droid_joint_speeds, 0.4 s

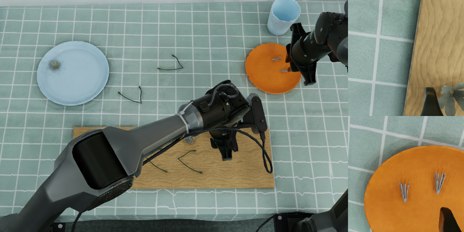R joints -2 113 -75 3 48 72, 403 -312 67, 15 0 -99, -98 -14 -15, 17. L joints -59 134 -108 -3 66 24, 230 -124 43, -1 -9 -100, -100 -8 1, 31. Camera -2 10 847, 34 -3 -94, -3 -100 2

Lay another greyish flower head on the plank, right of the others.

[-0.01, 0.02, -0.03, 0.00, 0.02, 0.03, 0.82, 0.01, 0.02, 0.08, 0.00, -0.09, 0.01, 0.80]
